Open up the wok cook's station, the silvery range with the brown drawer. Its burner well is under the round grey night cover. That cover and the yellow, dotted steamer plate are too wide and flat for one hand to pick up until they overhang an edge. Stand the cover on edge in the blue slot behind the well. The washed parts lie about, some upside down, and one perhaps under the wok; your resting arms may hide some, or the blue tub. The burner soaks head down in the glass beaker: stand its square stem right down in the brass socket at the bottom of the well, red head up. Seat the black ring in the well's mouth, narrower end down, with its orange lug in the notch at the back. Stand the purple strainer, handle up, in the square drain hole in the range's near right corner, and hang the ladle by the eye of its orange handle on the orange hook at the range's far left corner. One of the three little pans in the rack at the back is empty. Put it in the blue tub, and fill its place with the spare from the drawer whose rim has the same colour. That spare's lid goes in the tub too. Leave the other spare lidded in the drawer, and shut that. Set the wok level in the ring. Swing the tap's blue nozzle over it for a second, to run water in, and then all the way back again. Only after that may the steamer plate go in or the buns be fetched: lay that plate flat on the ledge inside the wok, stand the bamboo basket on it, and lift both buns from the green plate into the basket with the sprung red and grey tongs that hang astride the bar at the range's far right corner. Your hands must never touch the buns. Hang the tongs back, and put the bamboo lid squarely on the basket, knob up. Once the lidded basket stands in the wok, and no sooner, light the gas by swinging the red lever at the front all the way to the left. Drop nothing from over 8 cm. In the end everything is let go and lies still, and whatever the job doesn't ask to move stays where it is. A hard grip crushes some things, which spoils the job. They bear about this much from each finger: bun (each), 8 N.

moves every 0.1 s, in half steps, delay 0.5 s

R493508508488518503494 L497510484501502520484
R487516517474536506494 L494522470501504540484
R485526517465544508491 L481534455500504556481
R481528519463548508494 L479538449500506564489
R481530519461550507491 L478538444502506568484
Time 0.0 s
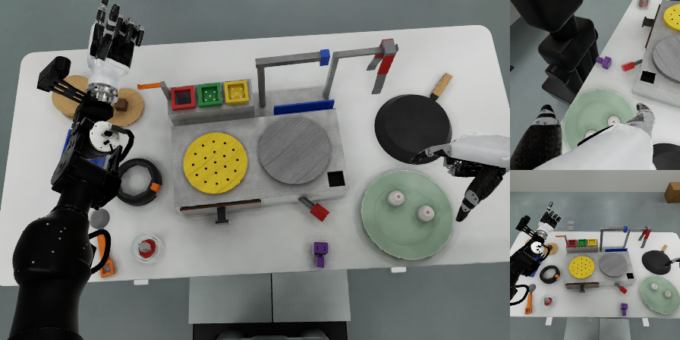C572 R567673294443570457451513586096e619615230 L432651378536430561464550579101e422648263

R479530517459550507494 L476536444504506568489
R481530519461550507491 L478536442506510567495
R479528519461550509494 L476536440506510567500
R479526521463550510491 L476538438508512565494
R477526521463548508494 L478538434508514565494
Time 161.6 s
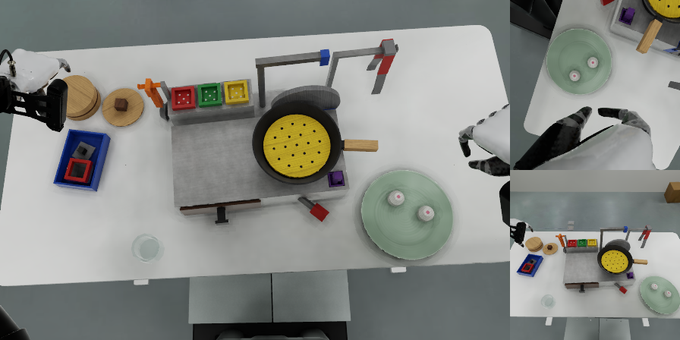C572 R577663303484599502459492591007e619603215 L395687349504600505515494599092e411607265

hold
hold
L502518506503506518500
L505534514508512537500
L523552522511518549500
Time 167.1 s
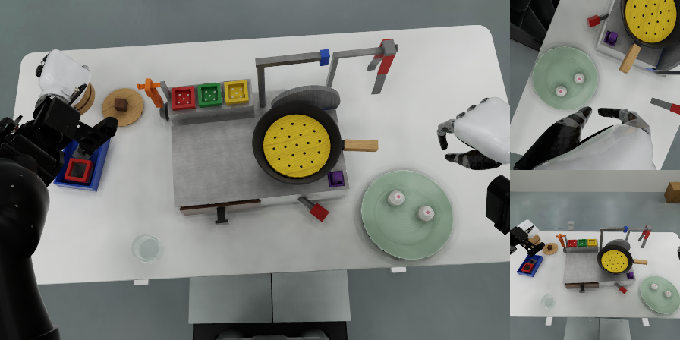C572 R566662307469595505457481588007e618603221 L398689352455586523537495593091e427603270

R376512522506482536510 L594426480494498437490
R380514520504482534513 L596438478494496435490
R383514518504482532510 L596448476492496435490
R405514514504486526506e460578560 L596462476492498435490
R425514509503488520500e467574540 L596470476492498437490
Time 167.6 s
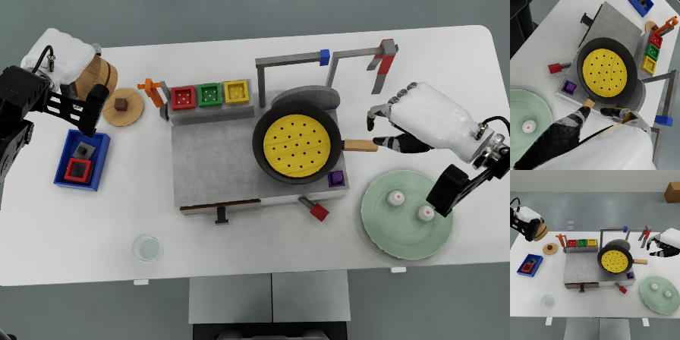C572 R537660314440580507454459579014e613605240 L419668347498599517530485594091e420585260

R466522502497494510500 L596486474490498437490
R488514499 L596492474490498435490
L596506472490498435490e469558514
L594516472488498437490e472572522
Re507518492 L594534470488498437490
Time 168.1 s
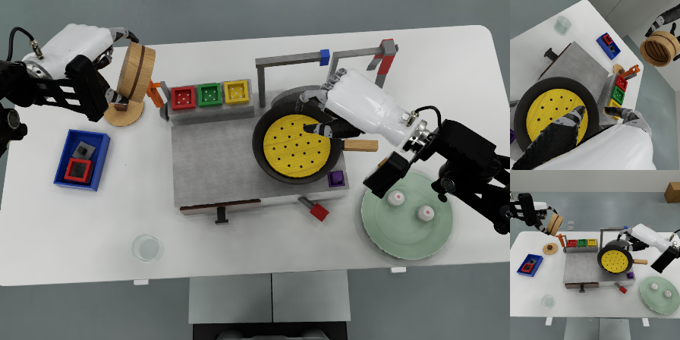C572 R511660320420559502458441569025e604617258 L444654342551585512516477596091e411583254

Re507520490 L594546472488498437490
R504512498 L598560468486500439490
R502502500 L596562470488500441490e518646529
R500492502 L578556473489500453490e515636513
R498496500 L555550480490500463490
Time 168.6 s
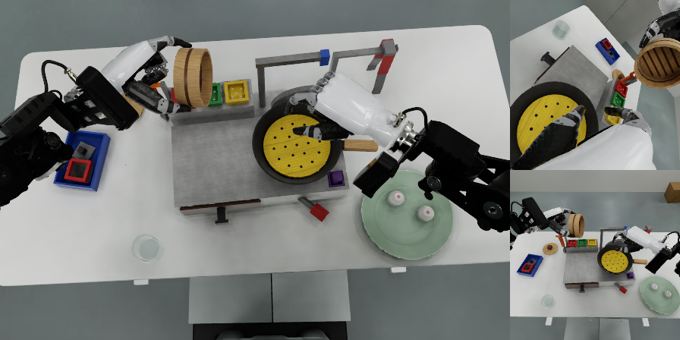C572 R508661320418557500458440568025e602622260 L469651336589544509501478597091e405596257

L529528488495500480490
Re504514494 L514512493497500492490
Re504512494
R502506498
hold
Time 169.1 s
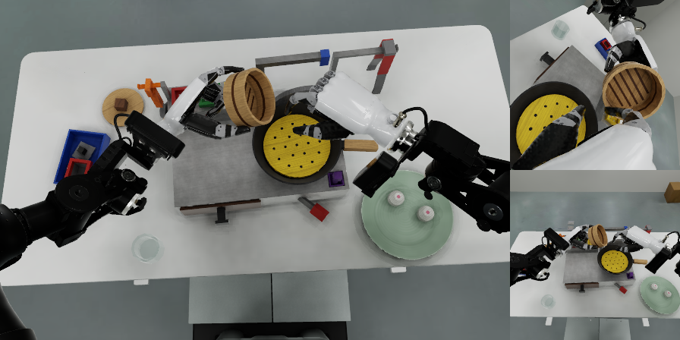C572 R508662320418557500459440569025e603624260 L490661331600498508492487599091e407623264

R500494502
R500496502
hold
hold
hold
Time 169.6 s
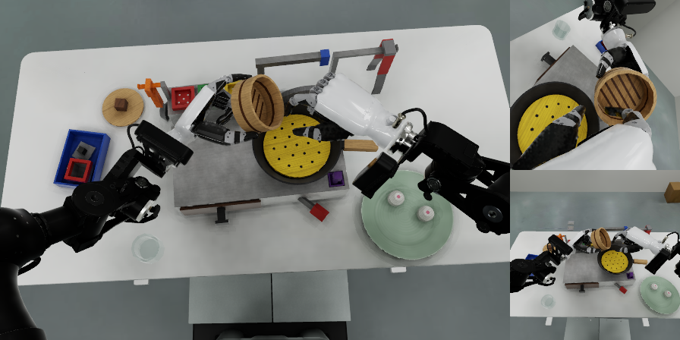C572 R508662320418557500458441569025e603626259 L492663330599493509491489599091e409629264

hold
R486512501
R472524502498502500500
R468528500
R472524498
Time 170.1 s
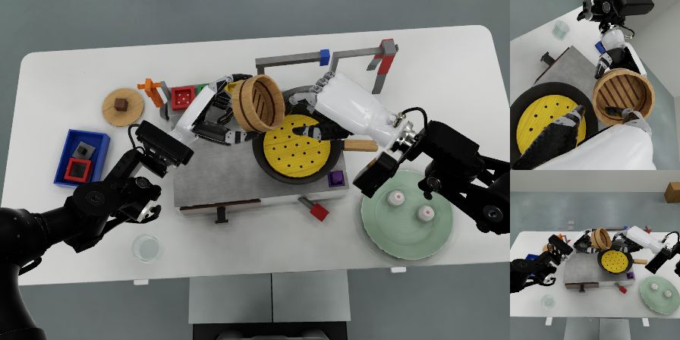C572 R508662320418557500459440569025e603626259 L493663330599492509491489599091e410629264

R480516501e490528503
R486512499e494526500
R496512498498500500473
R498508498498500500473
R498502500500500500492
hold
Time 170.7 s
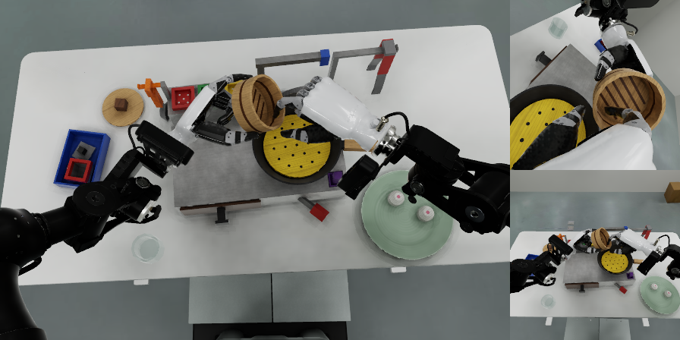C572 R502666321418557501459441569025e600629262 L493663330599492509491489599091e410629264

hold
hold
hold
hold
hold
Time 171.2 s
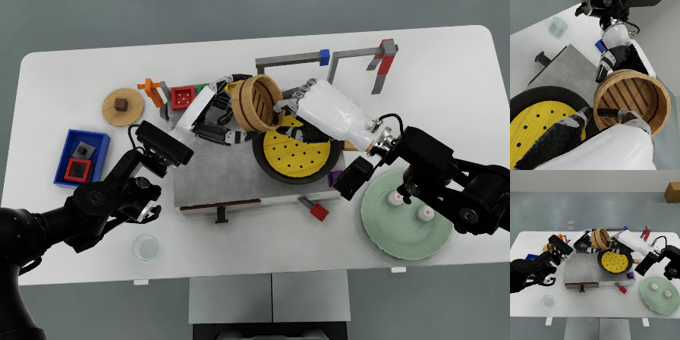C572 R501667321418557500459441569004e599632262 L493663330599492509490489599091e410629264

hold
L500500498500500500514
L500500498500500500508
hold
hold
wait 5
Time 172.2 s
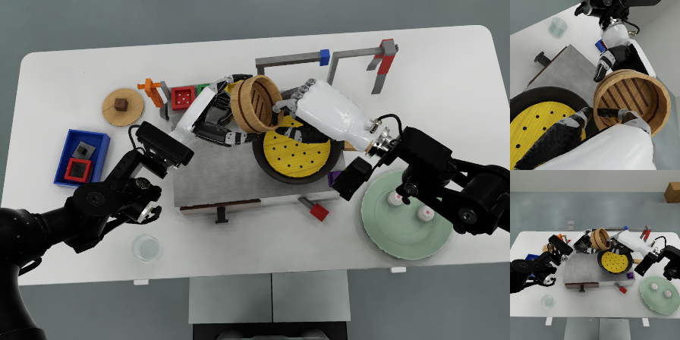C572 R501668321418557500459441569004e599632262 L493663329599492509491489599094e409629264

hold
R508498501 L484500501
R514498501 L468500500
R518500503 L444502496500500502500
R518500503 L430502495500500504500
R524504500501498486500 L413502488502504524500
R526508496502494470500e517470491 L405500478507508545500e429442445
R533506492505490456500e514450493 L393492477512508559500e428424433
R537508490505488448500 L383490476512508561500
R539506491508486444500 L383488474512510563500
R535500492508486444500 L387484475514510563500
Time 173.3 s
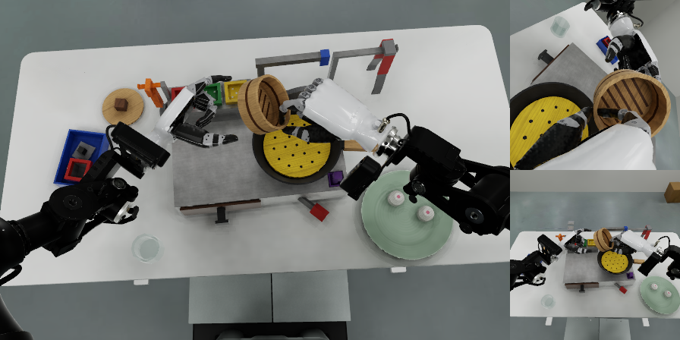C572 R504668320419559499457442569004e601631260 L482664328600497507493488599094e402626259

R535502490508486444500 L389484475514510563500
R533500490508484444500 L392484473514508563500
R527500492507486450500 L392484473514508563500
R519500491507486456500 L394484473512510561500
R508500495504492476500 L398486473512510559500
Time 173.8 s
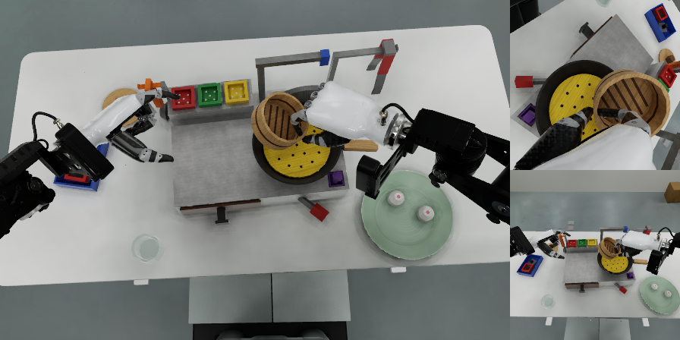C572 R513673317452587494430466563004e603618260 L456665320588548498513481597094e389608245

R496496498502496494500 L402488474512510559500e484500439
L421488479511508547500
L439490482508506535500
L469496490505504518500
L494496498
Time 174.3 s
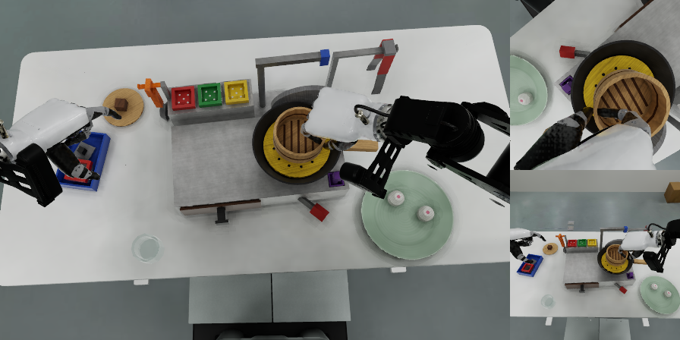C572 R522675315494600495415497553004e598607262 L428665312546589497534485593094e384598229

hold
hold
hold
hold
R500510500
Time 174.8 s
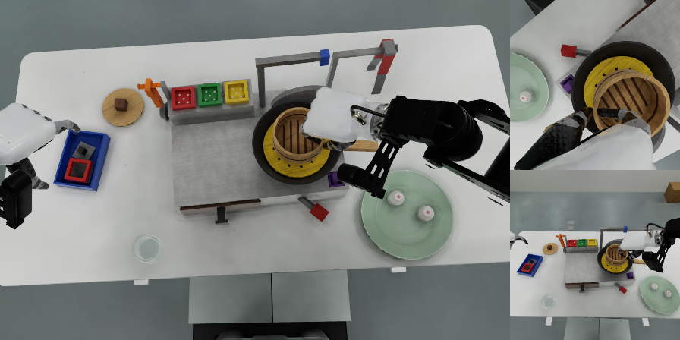C572 R521675315495600495415498553004e598606262 L413664307516599502544492589094e381598219

R500522498498498500500
R502526496
R502522500
R502516502
R502514502
R502508502500500500531
R502504500500500500531
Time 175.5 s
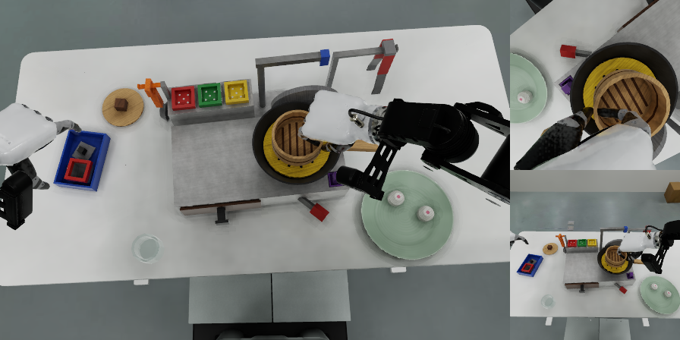C572 R521677314495600495414498552004e597607263 L413664307516599502544491589094e381598219

R502500500500500500519
R502500500498502500505
hold
hold
hold
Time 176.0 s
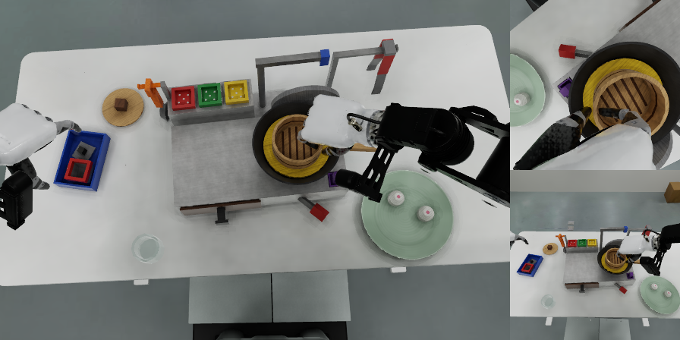C572 R521680314495600495414498551016e597609263 L413664307516599502544492589094e381598219

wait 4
R500476500
R500452500
R507432511502504504500
R515426517500508506500
R530410534497518510519
R539396547495524514519
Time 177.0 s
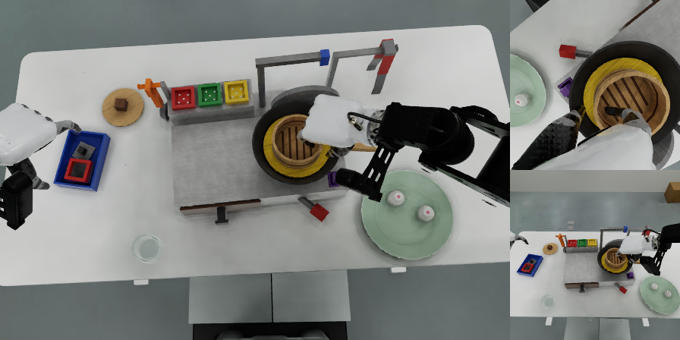C572 R522680314495600494415499552024e597608263 L413664307516599502544492589094e381598219

R548394557493528516511
R552396560493530518500
R562414570491538521509
R569430579490544523509
R579476585486548525512
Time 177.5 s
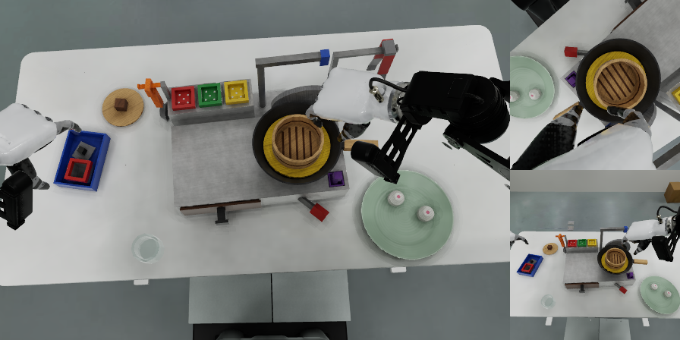C572 R525662318489599491419496559036e599602260 L413664307516599502544492589094e381598219

R580510589486550529510
R575558579484546525507
R566582568486540523500
R554606556487532519509
R547616549487530515509
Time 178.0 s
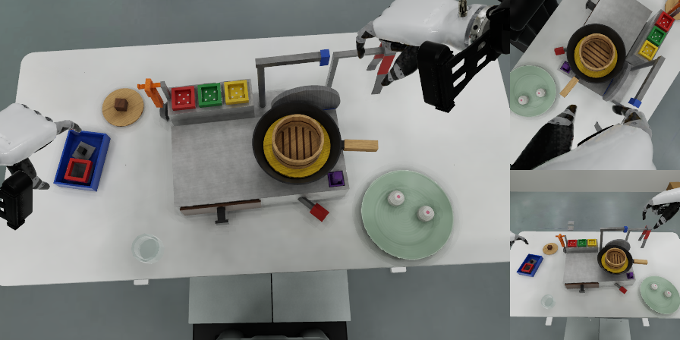C572 R539640335467594490444489582047e600600258 L413664307516599502544492589094e381598219

R537620541489526513506
R534620538489522513500
R526600528491516511500
R517580521493514508500
R503544510496506504500
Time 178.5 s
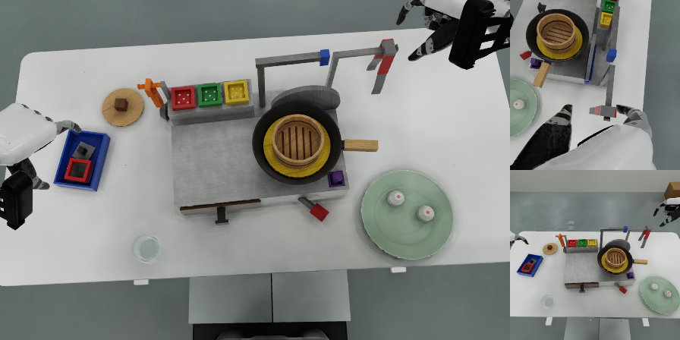C572 R556655354445583497479490597057e598611263 L413664307516599502544492589094e381598219

R498520502
R496504500
R500504498
R500504498
hold
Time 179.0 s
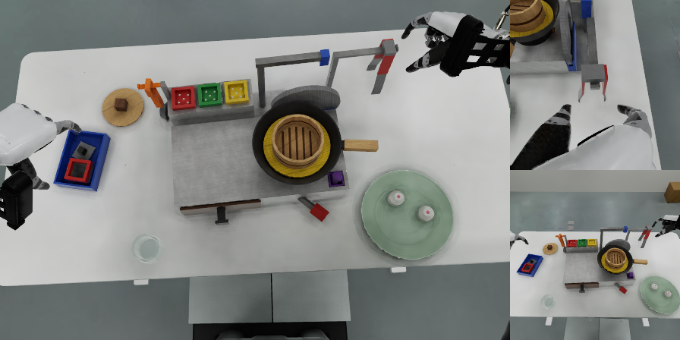C572 R564677362437578502496495600058e592625268 L413664307516599502544492589094e381598219

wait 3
R482506499
R462512498500502500500
R452512495
R460512493502500502500
R474508496
R482506497
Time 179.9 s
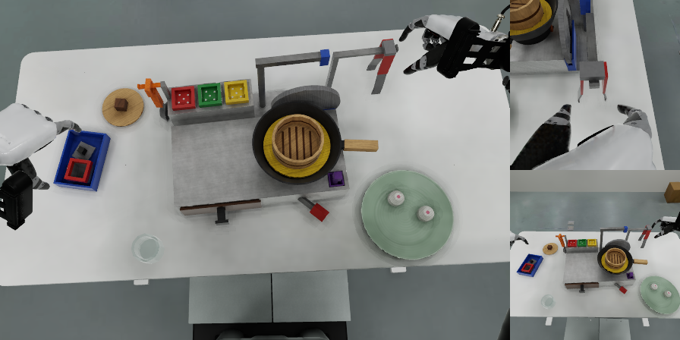C572 R563678362437578501496496600058e590626269 L413664307516599502544492589094e381598219

R492500499500502500470
R494498500500500502470
R498496500500500502484
hold
hold
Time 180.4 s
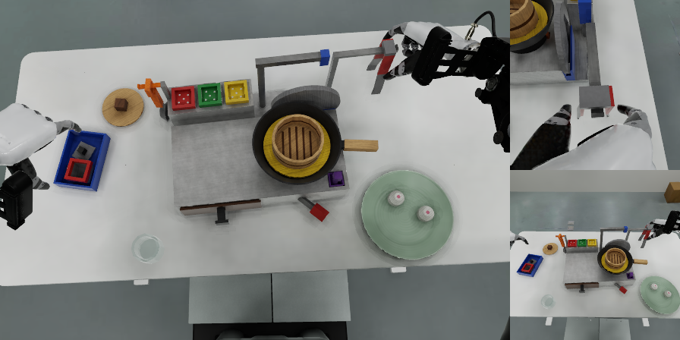C572 R555681361437578502497495600058e592626268 L413664307516599502544492589094e381598219

hold
hold
hold
hold
hold
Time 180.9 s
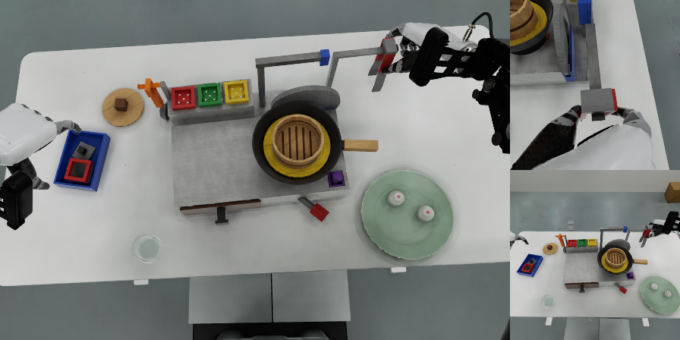C572 R554682361437578502498495600031e592626268 L413664307516599502544492589094e381598219

hold
R504490502
R508480503500498500500
R532482506
R554492508
R551504485500500498500
R535506462500496498500
R521510419498490498500
R515514389498488498500
R512514373498488500500
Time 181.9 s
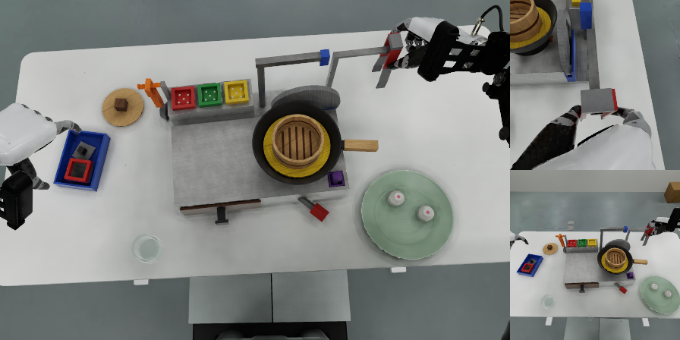C572 R557678361436577501496495600031e593625267 L413664307516599502544492589094e381598219

R514514373498488500500
R512516373496488498500
R510514372496488498500
R510512374498488498500
R510512376498488498500
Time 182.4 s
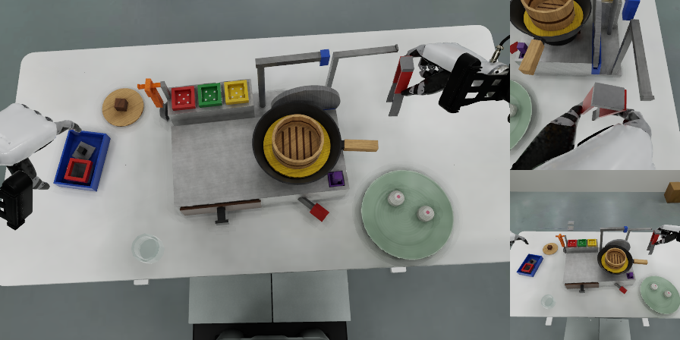C572 R561680345437577496488495599031e605622256 L413664307516599502544492589094e381598219

R509512400498490498500
R507508422498494500500
R505506458
R505504484
hold
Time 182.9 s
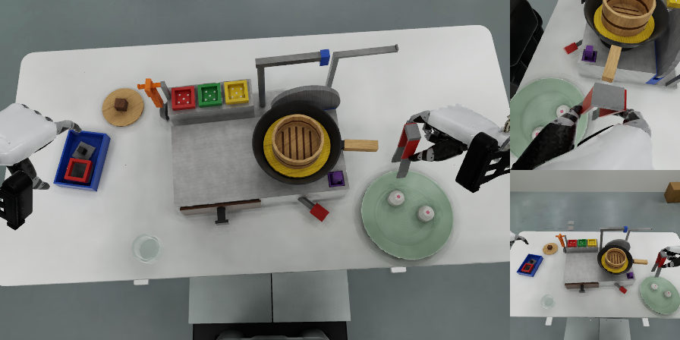C572 R561682313438578487475496597031e617615237 L413664307516599502544492589094e381598219

hold
hold
hold
R500508498512486505500
R500514500521472511500
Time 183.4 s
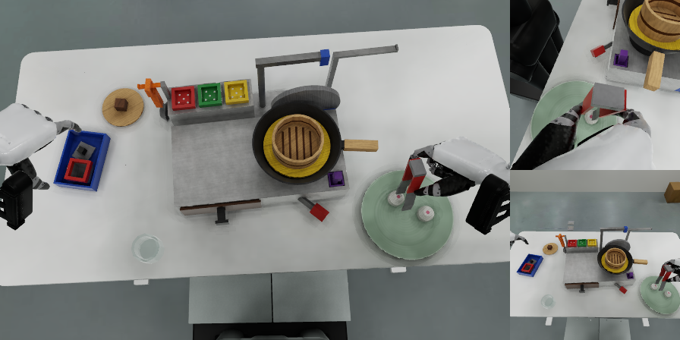C572 R562684301439578484472497596031e619612228 L413664307516599502544492589094e381598219

R504530500517474511500
R500538502511480509500
R498538500506490504500
R498534500
R500524498
R500518500
R500510502500500500488
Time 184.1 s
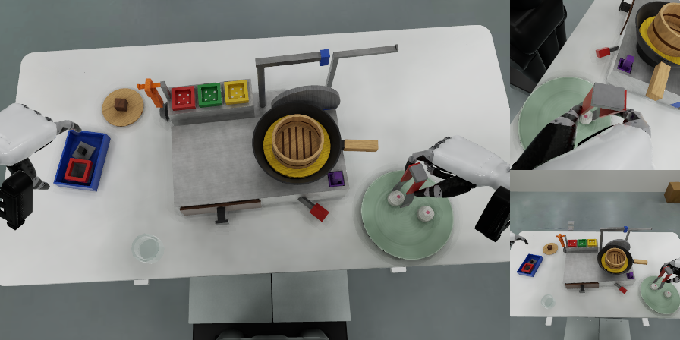C572 R562686300436575484457483589031e619615232 L413664307516599502544492589094e381598219

R500504500500500500488
R502502500500500500492
R502502500500500500492
R502502502500502500492
hold
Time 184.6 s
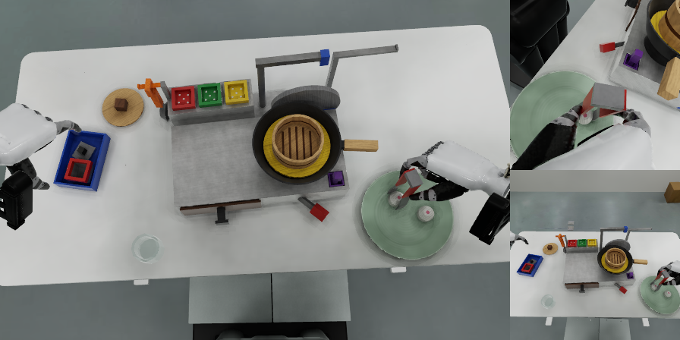C572 R562692300436575483455481587031e618620235 L413664307516599502544492589094e381598219

hold
hold
hold
R500472500
R500444500
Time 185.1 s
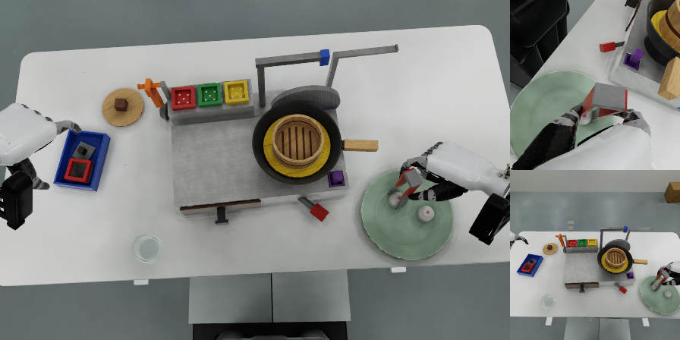C572 R562693300436575483455481587030e618620235 L413664307516599502544492589094e381598219

R485412509502498500490
R473398514
R453384519504494500490
R444380522504494500490
R432380526504492500490
R426386525504492500490
R410400528506490502490
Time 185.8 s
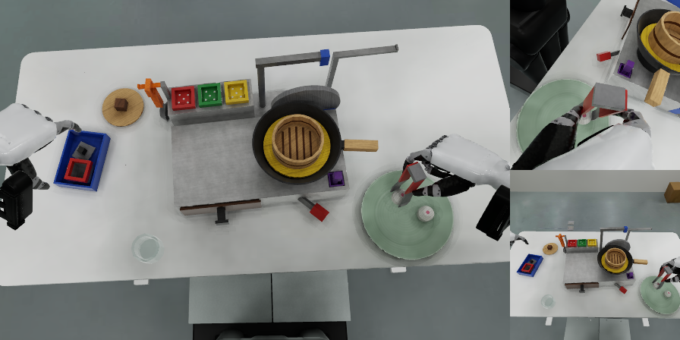C572 R560682301436575482455483588030e618615232 L413664307516599502544492589094e381598219

R398412529504488502490
R384440530502486500490
R375458536504486500490
R378504532502484502490
R384540530502486502490e440540590
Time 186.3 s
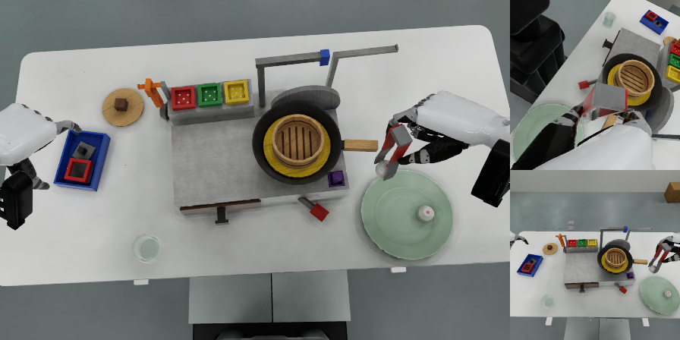C572 R545655307437575480452482586030e617609234 L413664307516599502544492589094e381598219

R408556522500490500490e447544569
R427550511498490502490
R462526505
R484506499
R496498500
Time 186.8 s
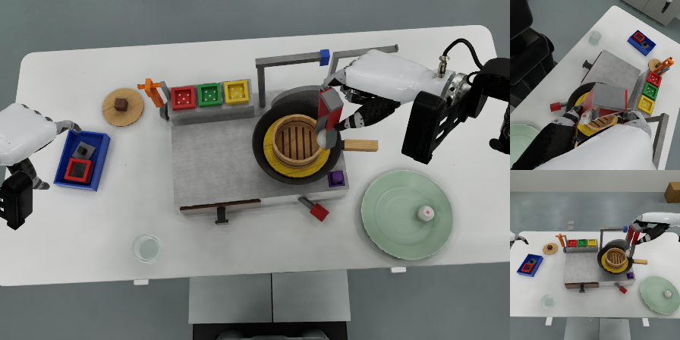C572 R519647316439575476444480581030e608610253 L413664307516599502544492589094e381598219

hold
hold
hold
hold
hold
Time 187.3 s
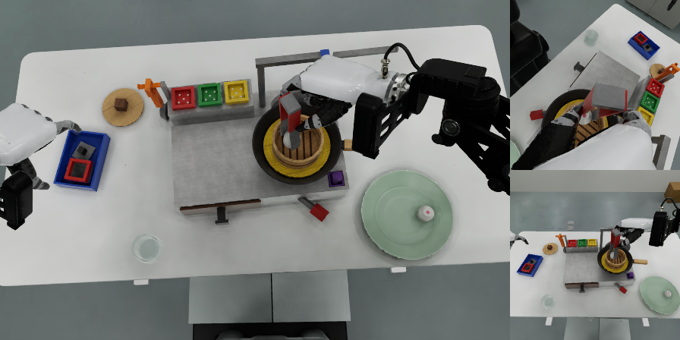C572 R507655319440575473441481578030e600617262 L413664307516599502544492589094e381598219

R500516498
R502536498500496502490
R500552496
R500552498
R498536496
R500524498
R500510500
R500506498
hold
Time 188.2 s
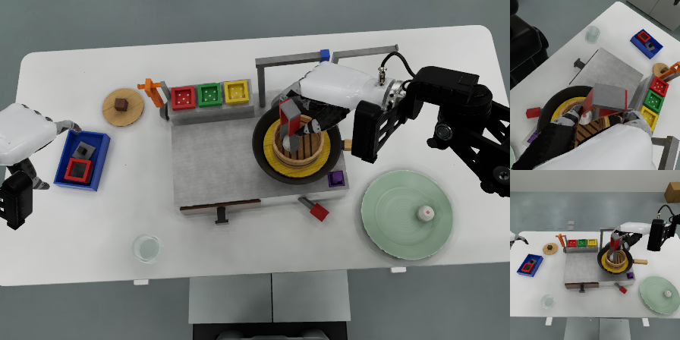C572 R508661319439574472439479577030e600619263 L413664307516599502544492589094e381598219

hold
R500502498500500500514
R500502498500500500513
R500502498498500498507
hold
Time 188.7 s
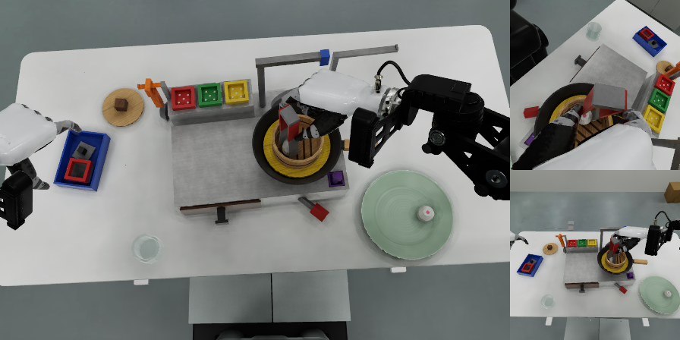C572 R507665319439574472439480577030e599621263 L413664307516599502544492589094e381598219

hold
hold
hold
hold
hold
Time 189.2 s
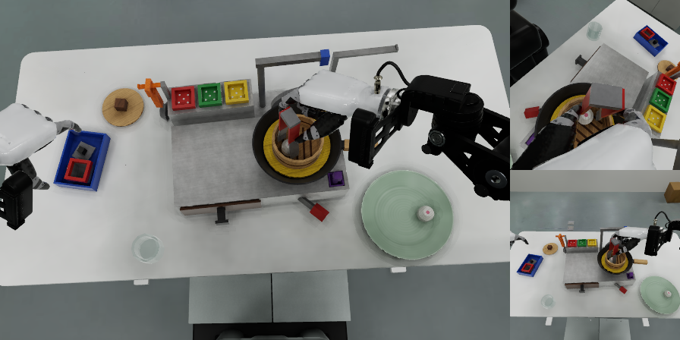C572 R508666318440574471439480577034e599621263 L413664307516599502544492589094e381598219

hold
R500486500
R502472498
R502450500
R500438502
R522438493502504500500
R547446483502510500500
R586468474502520500500
R607486465502526500500
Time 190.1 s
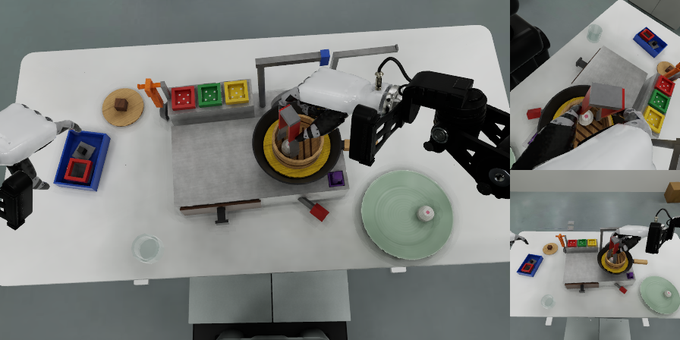C572 R508662318440574471439481577034e600620262 L413664307516599502544492589094e381598219

R619514462498528498500
R617530462498528498500
R611550463498526498500
R605562463498524498500
R601568463498524500500
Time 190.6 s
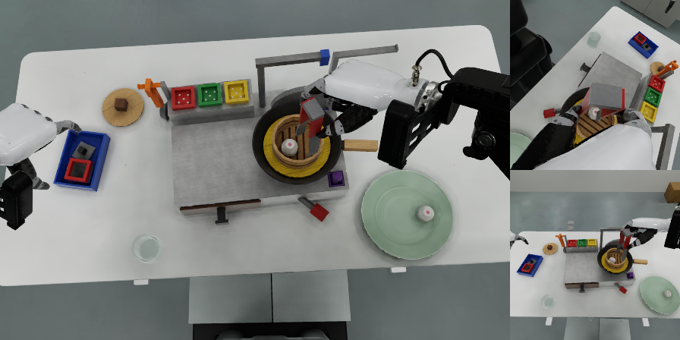C572 R518651314437574476446481582034e608613253 L413664307516599502544492589094e381598219

R601568463498524500500
R599570460496524498500
R597570460496524498500
R593566462496522500500
R595564464498522498500
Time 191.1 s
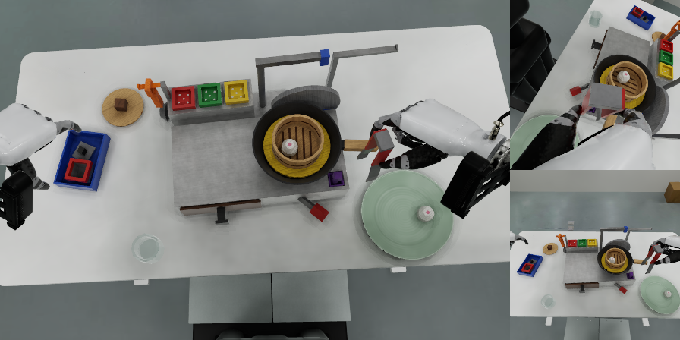C572 R544660305434574490465481592034e618610230 L413664307516599502544492589094e381598219

R576552471498518498500
R560542476498514498500
R531520488498506500500
R512508495
hold
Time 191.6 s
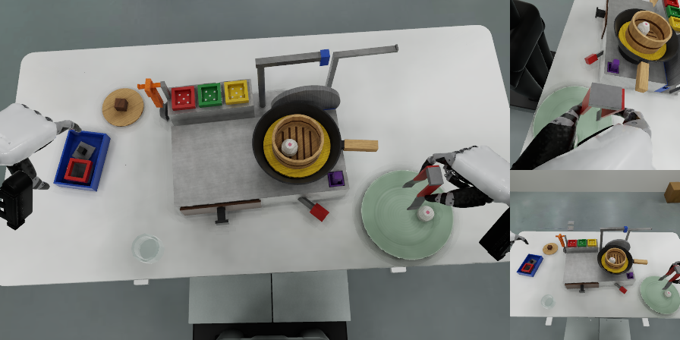C572 R567677296433574502483482597034e619606218 L413664307516599502544492589094e381598219

hold
hold
hold
R498516500502498498500
R498532502504496496500
